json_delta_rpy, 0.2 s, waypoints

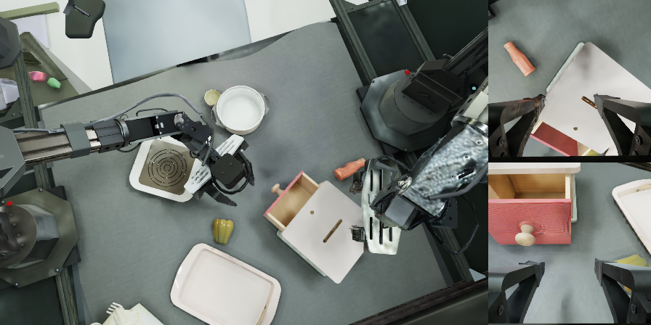R 68 15 76, 66 37 -65, 49 -87 0, 51. L 179 207 150, 0 0 -100, 91 -41 0, 58. Camera 150 -3 756, -21 6 -98, 33 95 -1

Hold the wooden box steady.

{"right": {"position": {"x": -3.0, "y": 6.8, "z": 10.8}, "rotation": {"roll": 1.3, "pitch": -0.1, "yaw": 0.6}, "grip": 0.79}, "left": {"position": {"x": 4.8, "y": -6.9, "z": 6.0}, "rotation": {"roll": -1.0, "pitch": -0.5, "yaw": 1.6}, "grip": 0.89}}
